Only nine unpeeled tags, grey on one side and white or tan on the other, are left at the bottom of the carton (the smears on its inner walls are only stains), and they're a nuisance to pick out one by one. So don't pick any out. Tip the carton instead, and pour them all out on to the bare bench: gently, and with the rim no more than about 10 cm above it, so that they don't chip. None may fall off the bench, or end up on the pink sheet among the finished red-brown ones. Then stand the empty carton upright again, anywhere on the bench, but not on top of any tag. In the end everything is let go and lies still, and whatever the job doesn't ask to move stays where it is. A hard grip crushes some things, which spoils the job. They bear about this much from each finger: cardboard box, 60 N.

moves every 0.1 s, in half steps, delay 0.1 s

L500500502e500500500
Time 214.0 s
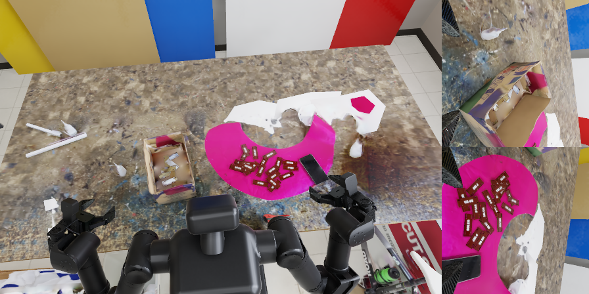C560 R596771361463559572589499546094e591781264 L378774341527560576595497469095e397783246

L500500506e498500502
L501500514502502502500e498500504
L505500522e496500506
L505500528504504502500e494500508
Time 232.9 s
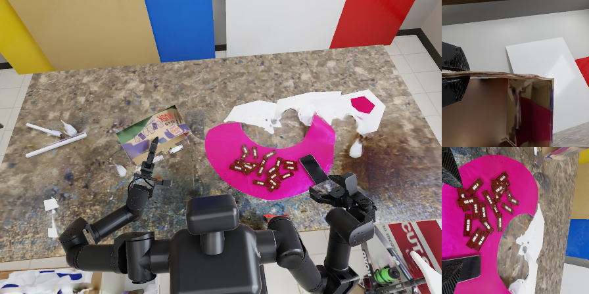C560 R596771361463559572589499546094e591781264 L421770416523474594478593531003e367755289

L511482484469502479498
L511480484469502481498
L513480485469502481498
L513478483471502481498
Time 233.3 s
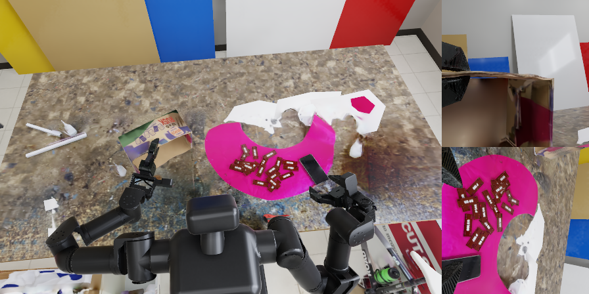C560 R596771361463559572589499546094e591781264 L423769413520495598494600506003e363745285

L513480485471500481498
L513484485471500481498
L513482485471502481498
L511484486471502481498
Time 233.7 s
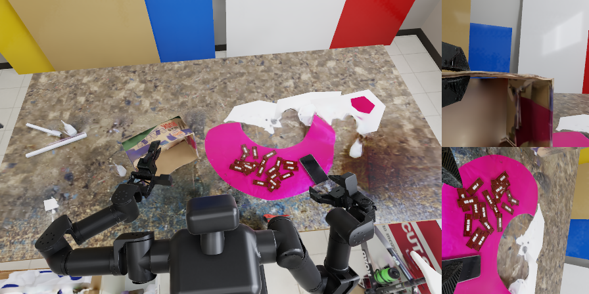C560 R596771361463559572589499546094e591781264 L425768410520516597509598482003e361737283

L513484487473500481498
L513488487473500481498
L511492486471500481498
L509494486471500481498
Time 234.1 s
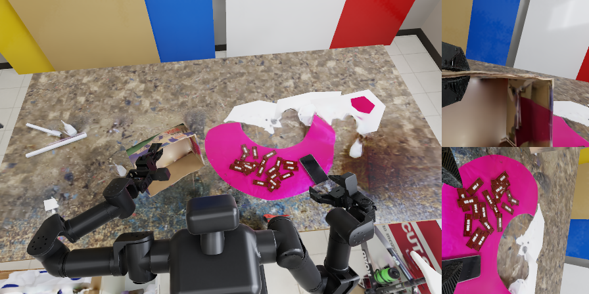C560 R596771361463559572589499546094e591781264 L427769406524535591523589460003e360731282

L509496488471500479498
L504502490471500479498
L506504490471500481498
L509508488471500481498
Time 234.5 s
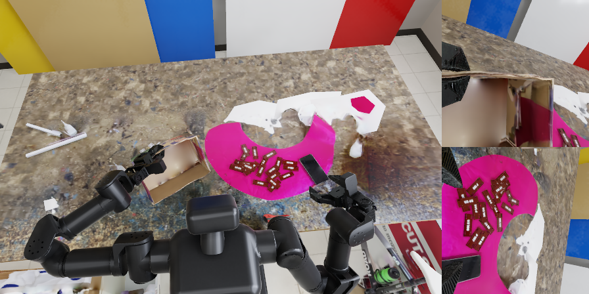C560 R596771361463559572589499546094e591781264 L429771402531551580535572441003e360729283

L511510488473500479498
L504504496483498487498
L504508496484498489498
L510516490479500485498
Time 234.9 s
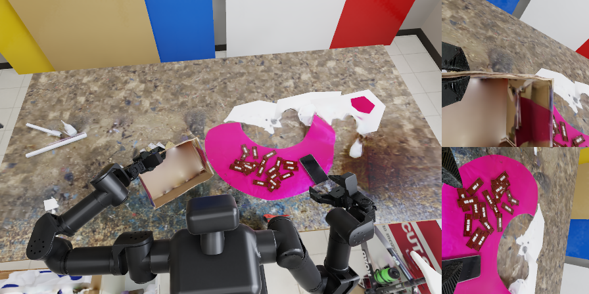C560 R596771361463559572589499546094e591781264 L431774400537560571543556429003e360731285

L506516492481500485498
L504514496483500487498
L506520492481500487498
L508522492479500485498
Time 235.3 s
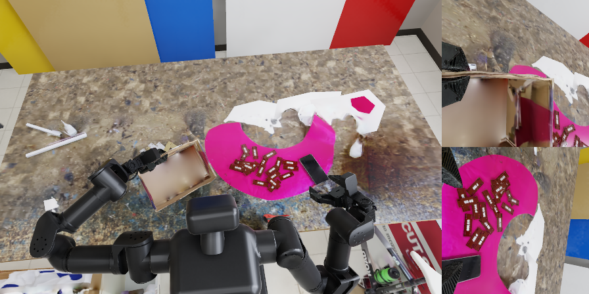C560 R596771361463559572589499546094e591781264 L432779398543566561548541422003e361733288

L504512496486500489498
L502514498488500491498
L506524492486500489498
L508530490483500487498
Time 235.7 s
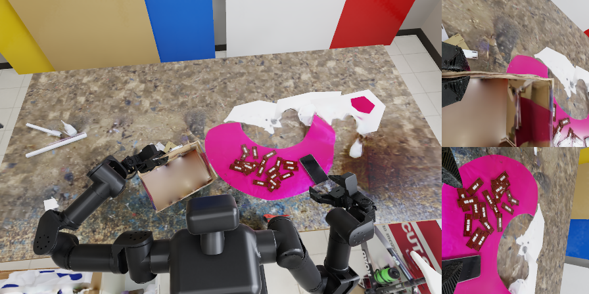C560 R596771361463559572589499546094e591781264 L433782397548569554550529419003e362736290

L506530490483500487498
L504530492484500489498
L504532492486500491498
L508534492486502491498
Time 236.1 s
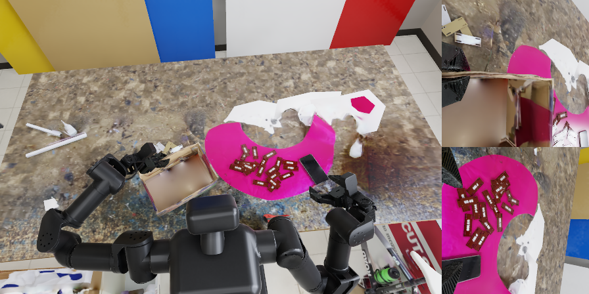C560 R596771361463559572589499546094e591781264 L434787396552571547552517416003e362739292

L508532492484502491498
L504532494486500491498
L502522496490500494498
L504522494492500494498
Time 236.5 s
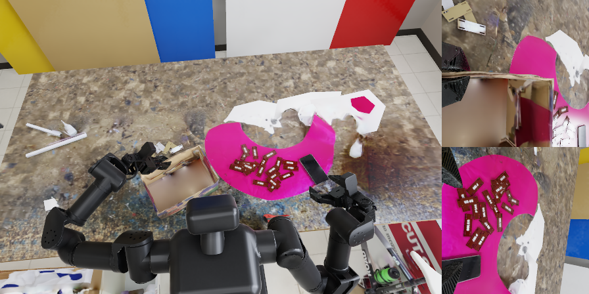C560 R596771361463559572589499546094e591781264 L435793394556572541552507415003e363742294

L504524494494500494498
L504528494494500496498
L504526494492500496498
L504522494494500496498
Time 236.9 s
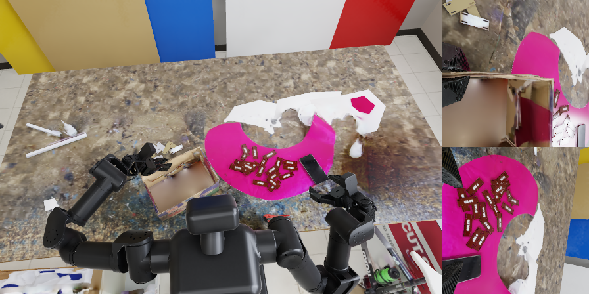C560 R596771361463559572589499546094e591781264 L435798394558572538553503415003e364743294

L502520496494500496498
L502520496
L502518496
L502516496496502498498
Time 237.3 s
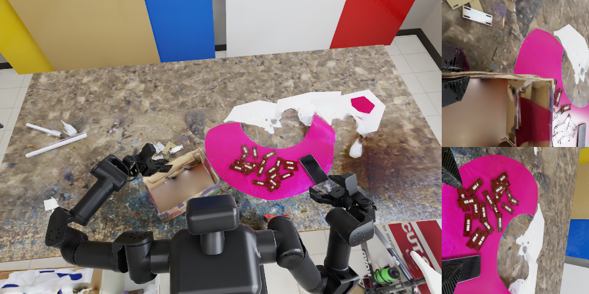C560 R596771361463559572589499546094e591781264 L435801394559572536553499415003e364745295

L502512496
L504510498
L502508498
L502510498
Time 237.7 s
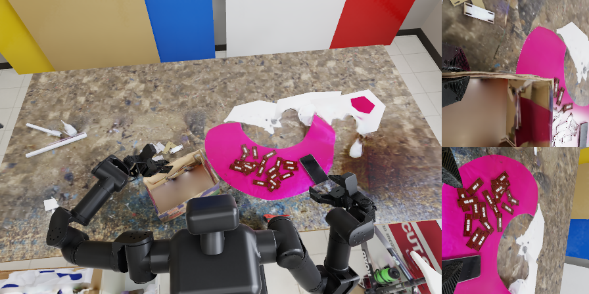C560 R596771361463559572589499546094e591781264 L435803394560572535552498415003e365746295

L502510498
L502510498
L502508496
L502508496
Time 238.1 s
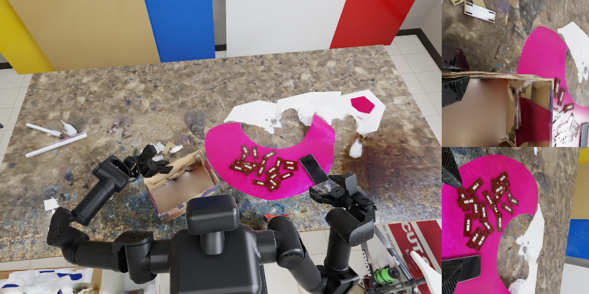C560 R596771361463559572589499546094e591781264 L435805394560572535552498415003e365746295

L502508496
L502508498
L502508498
L502508498
